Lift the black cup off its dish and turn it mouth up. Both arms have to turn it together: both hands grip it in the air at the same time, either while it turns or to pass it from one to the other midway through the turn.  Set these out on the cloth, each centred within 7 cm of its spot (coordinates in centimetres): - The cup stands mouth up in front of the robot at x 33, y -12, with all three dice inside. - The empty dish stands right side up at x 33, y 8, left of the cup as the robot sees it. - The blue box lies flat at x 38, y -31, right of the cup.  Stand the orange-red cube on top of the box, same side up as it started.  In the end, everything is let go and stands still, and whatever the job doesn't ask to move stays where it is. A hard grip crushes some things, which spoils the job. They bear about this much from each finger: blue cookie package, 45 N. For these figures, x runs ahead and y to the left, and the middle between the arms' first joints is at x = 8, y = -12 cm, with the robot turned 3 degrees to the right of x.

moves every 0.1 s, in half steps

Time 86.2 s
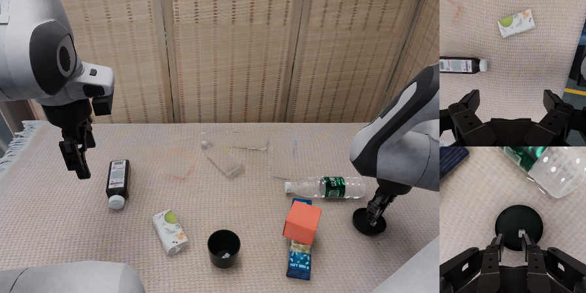C540 R599666379496600500576503565027e582514312 L436612370500600500519500402084e453519255

R523528519500498492500
R521528519498498492500
R517528519498498492500
R517524521498496492500
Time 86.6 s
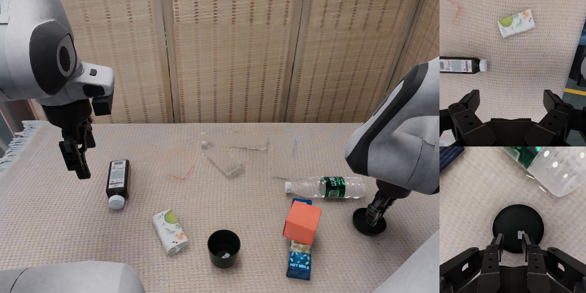C540 R600669379496600500576503565027e579515316 L436612370500600500519500402084e453519255

R517518521501496490500
R519512519501498490500
R519508519500498492500
R517506517500498494500
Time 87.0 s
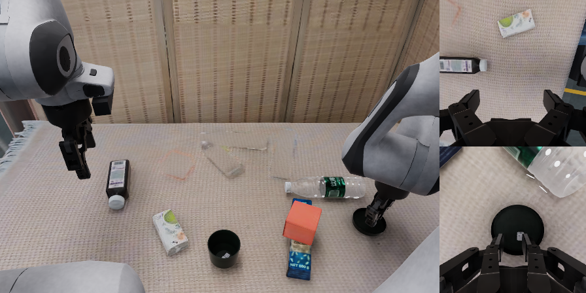C540 R600670379497600500576503565027e578515319 L436612370500600500519500402084e453519255

R515506519500498494500
R513506515500498494500
R509506511
R506506504
